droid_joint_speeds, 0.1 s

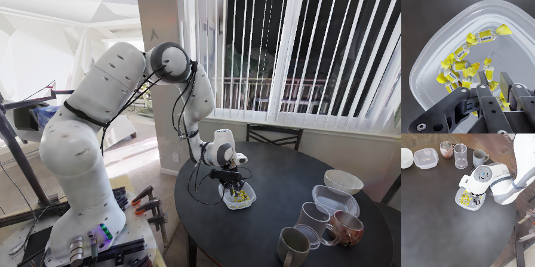R joints 4 44 -11 -122 -27 170 -1, 559 -81 44, 10 -22 -97, -40 88 -24, 21. Camera 71 -507 663, 51 76 -41, 83 -56 -1

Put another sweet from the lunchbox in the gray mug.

[0.01, -0.01, 0.00, -0.01, -0.01, 0.00, 0.01, 0.75]
